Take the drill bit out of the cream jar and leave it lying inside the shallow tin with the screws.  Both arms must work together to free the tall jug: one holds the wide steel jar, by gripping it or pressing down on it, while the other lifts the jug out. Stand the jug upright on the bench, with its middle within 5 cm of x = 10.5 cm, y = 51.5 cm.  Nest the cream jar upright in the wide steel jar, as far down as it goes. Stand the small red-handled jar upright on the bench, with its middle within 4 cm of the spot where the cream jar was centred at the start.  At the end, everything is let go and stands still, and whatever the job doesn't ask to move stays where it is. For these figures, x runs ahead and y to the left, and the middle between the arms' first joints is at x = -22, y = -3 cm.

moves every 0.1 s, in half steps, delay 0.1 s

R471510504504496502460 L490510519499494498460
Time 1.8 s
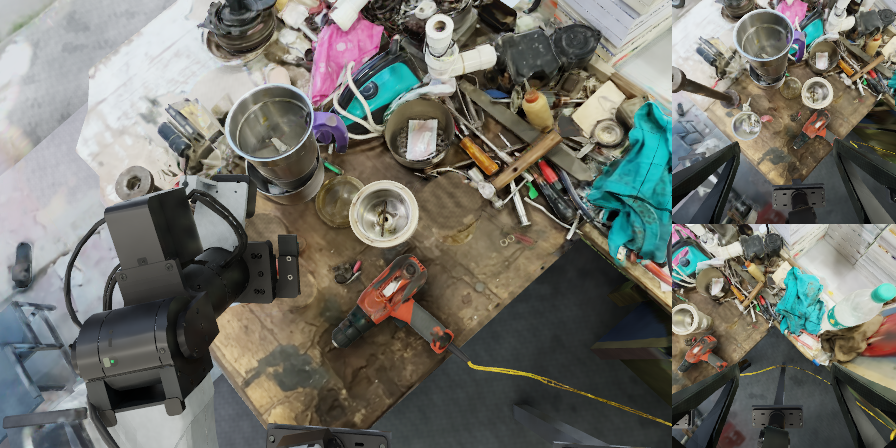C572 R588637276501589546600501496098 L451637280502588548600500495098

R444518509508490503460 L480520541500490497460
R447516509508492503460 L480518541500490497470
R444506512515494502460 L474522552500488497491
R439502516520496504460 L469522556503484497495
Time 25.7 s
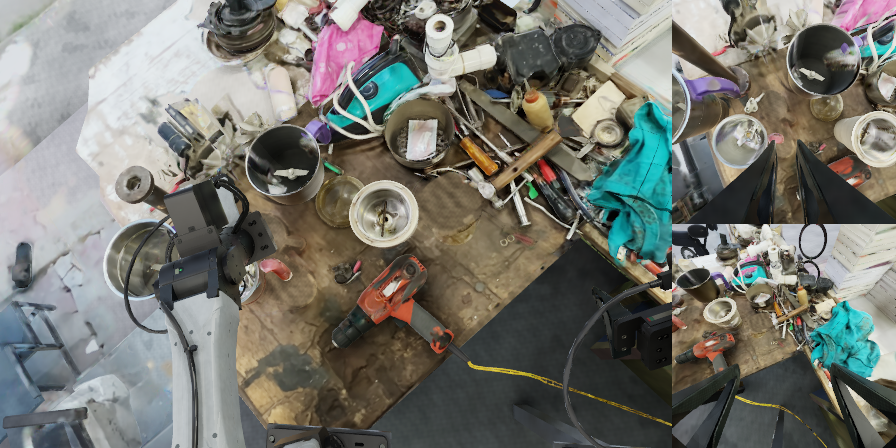C572 R564657272475564573595500532097 L434677295487589545593496536022

R495488497 L556524494490510504500
R497494497 L551530495487508503500
R499500498 L552536499487510503500
L565540505485514505500
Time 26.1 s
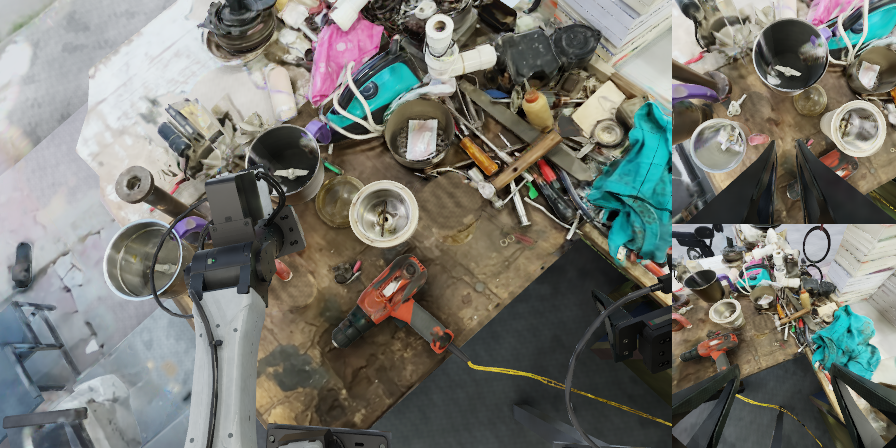C572 R563655271474563573594499535097 L446677298491589545596496526022

L549532502488510505500
L548530506491510505500
L549528513494510505500
L562532520494514505500
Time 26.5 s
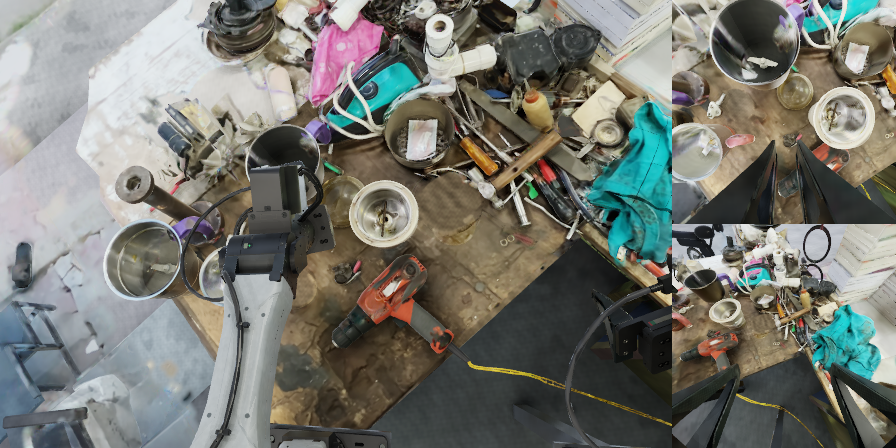C572 R563655271474563573594499535097 L457682299496591541599497516022

L548524519495510504500
L545520524498510504500
L547522530501512504500
L557528532500516506500
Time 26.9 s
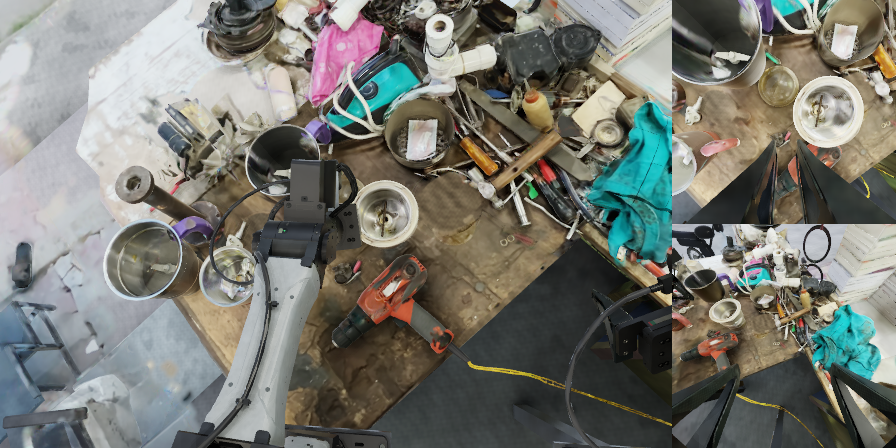C572 R563655271474563573594499535097 L467686301500593537600498507022

L549526526500512506500
L537522524501510504500
L527518522501508504500
L524520522501508504500
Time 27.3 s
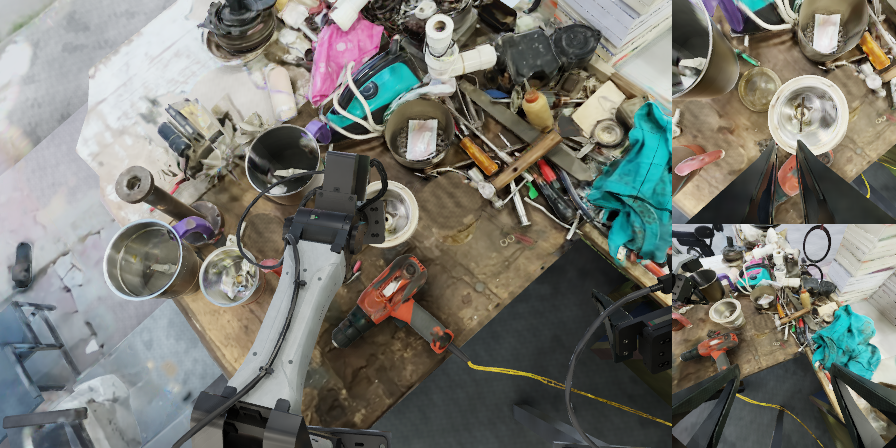C572 R563655271474563573594499535097 L476691304503593536600498498022

L526520520501508504500
L522518516501506504500
L516512515503506503500
L515510514503504503500
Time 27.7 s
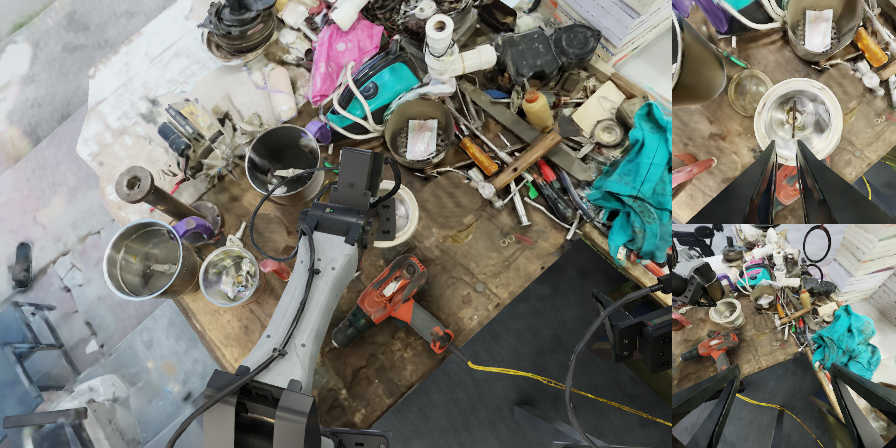C572 R563655271474563573594499535097 L480694306504594535600498494022

L512510514503504503500
L513512512501506504500
L513512512501506504500
L509510511501504504500
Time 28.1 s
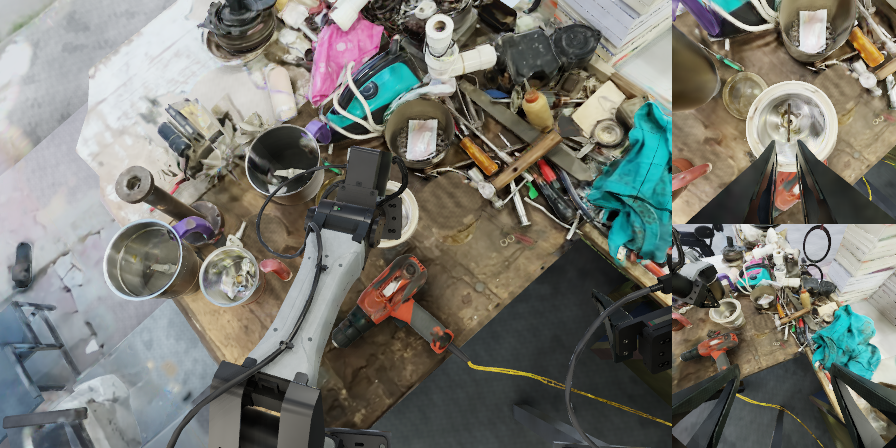C572 R563655271474563573594499535097 L482695307505594535600498492022

L504506507
L500504506
L498504507
L498504507
L497504505
L498504504
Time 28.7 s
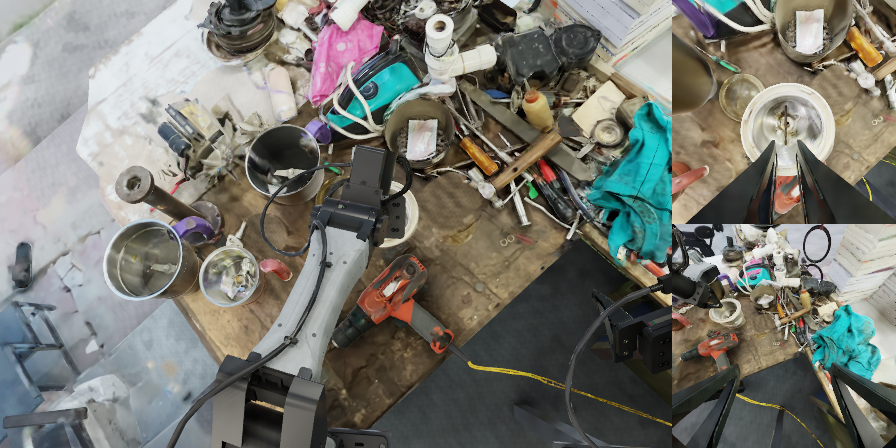C572 R563655271474563573594499535097 L484696307505593535600498491022

L497502503
L497500503
hold
hold
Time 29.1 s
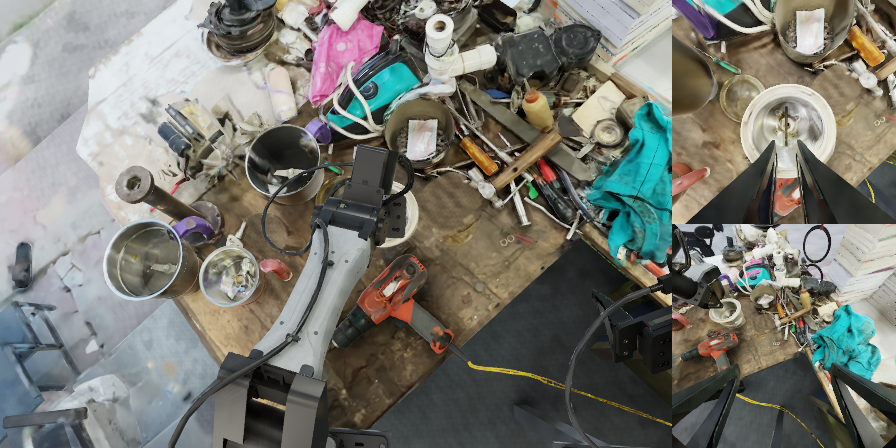C572 R563655271474563573594499535097 L484696308504593535600499490022

hold
hold
hold
L502518509499502498500
L506534516
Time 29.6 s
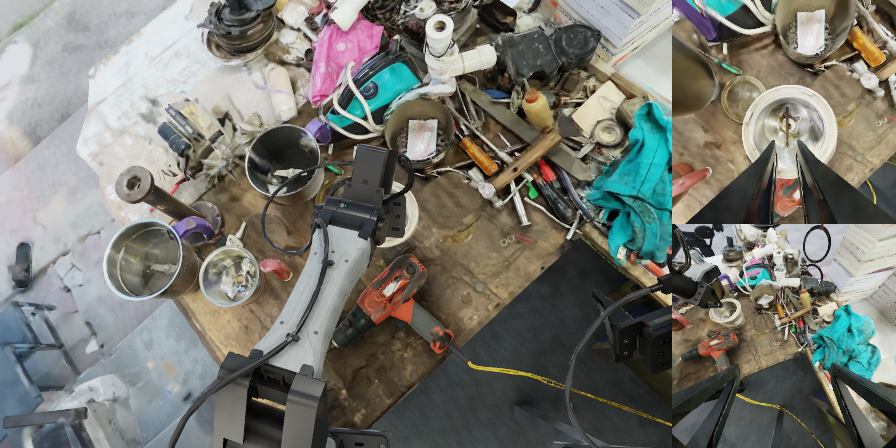C572 R563655271474563573594499535097 L483696308503593536600500490022

L507548523
L505550524
L505544524
L504536523
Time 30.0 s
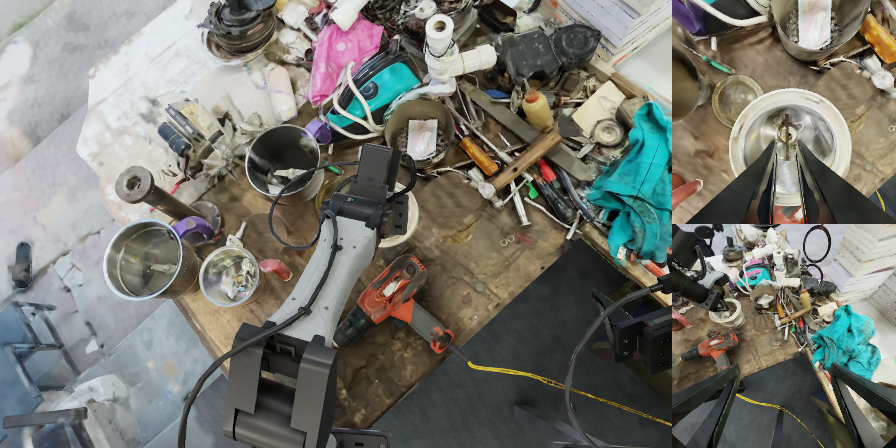C572 R563655271474563573594499535097 L484704311503594534599501489022

L504532517
L502520511
L501518507
L501518504
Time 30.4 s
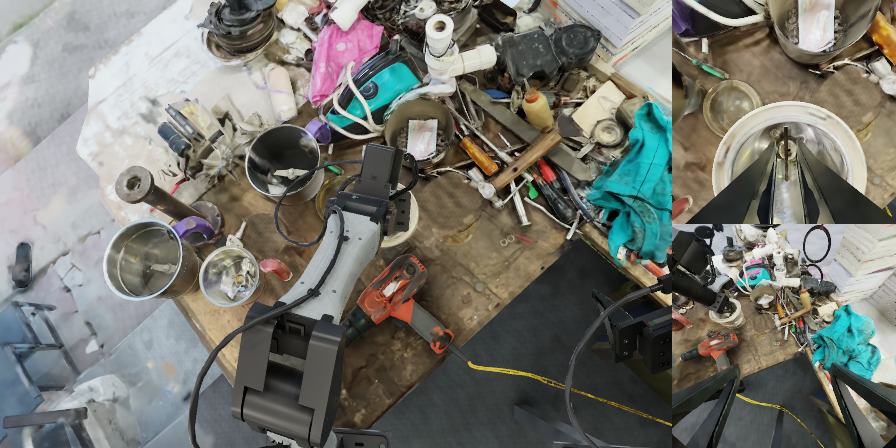C572 R563655271474563573594499535097 L485708313503594535599501489022

L501522504
L500524503
L500524503
L500522503
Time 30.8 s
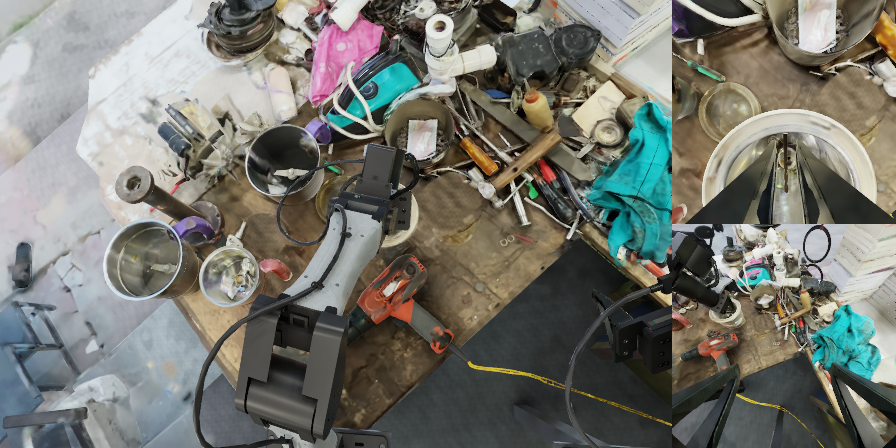C572 R563655271474563573594499535097 L485711315503593536599501489022

L500516500
L499510498
L500506497
L499508496
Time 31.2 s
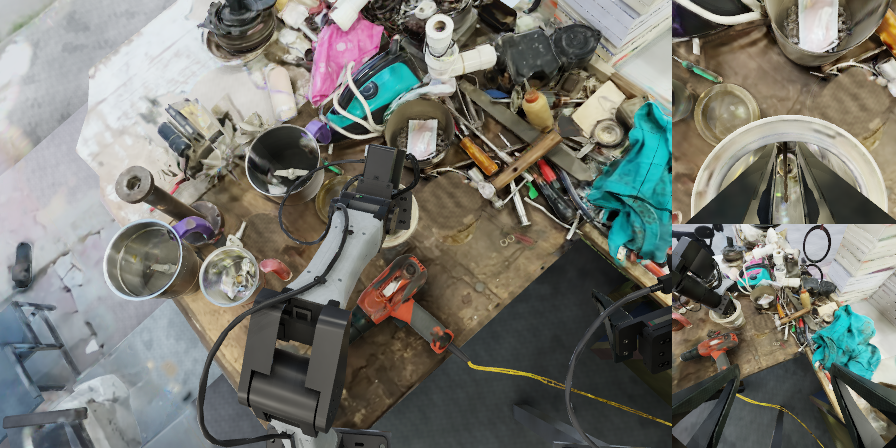C572 R563655271474563573594499535097 L485712315504593536599501489022

L499508496
L498508494
L499508493497500497478
L499506493497500500478
L498508494497500500492
